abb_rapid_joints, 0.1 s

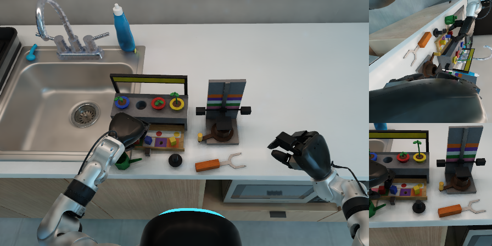R joints -32 -80 63 22 -17 -50 -71, 291 -193 122, 26 80 -54, 26 48 84, 23, tips -43 69 120, -38 99 115, -61 44 48. L joints -24 53 -30 -2 43 2 -14, 348 171 31, 3 -15 -99, 76 -64 12, 26, tips 39 70 122, 40 102 117, 60 45 47. Camera 2 -2 722, 51 4 -86, 5 -100 -2
T_ROB_R: MoveAbsJ [-32.4,-80.4,63.1,22.0,-16.6,-50.4,-70.8], vmax, fine, tool0;
T_ROB_R: g_MoveTo 22.9;
T_ROB_R: Set_thumb [-42.6,69.5,120.2];
T_ROB_R: Set_index [-37.6,98.7,115.4];
T_ROB_R: Set_middle [-60.7,44.1,48.5];
T_ROB_L: MoveAbsJ [-23.8,52.7,-30.5,-1.6,43.2,1.9,-13.9], vmax, fine, tool0;
T_ROB_L: g_MoveTo 25.8;
T_ROB_L: Set_thumb [38.7,70.4,122.1];
T_ROB_L: Set_index [39.7,102.0,116.5];
T_ROB_L: Set_middle [60.3,44.6,47.5];

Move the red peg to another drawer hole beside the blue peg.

T_ROB_R: g_MoveTo 27.7;
T_ROB_R: Set_thumb [-42.6,69.8,120.2];
T_ROB_R: Set_index [-37.6,98.6,115.3];
T_ROB_L: MoveAbsJ [-23.9,53.0,-29.8,-1.8,42.9,1.7,-13.5], vmax, fine, tool0;
T_ROB_L: g_MoveTo 32.9;
T_ROB_L: Set_index [39.6,101.7,116.4];
